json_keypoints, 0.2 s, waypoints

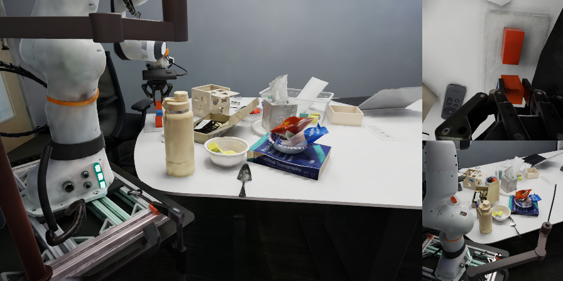R 482 313 112, 9 16 -98, -82 58 2, 28. Camera -233 -663 442, 68 62 -40, 67 -74 0
{"arm": {"points": [471.0, 294.0, 229.6, 502.1, 299.5, 111.4, 462.7, 327.4, 112.2]}}

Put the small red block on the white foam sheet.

{"arm": {"points": [476.9, 307.0, 206.6, 497.9, 318.4, 88.6, 482.0, 330.6, 88.6]}}
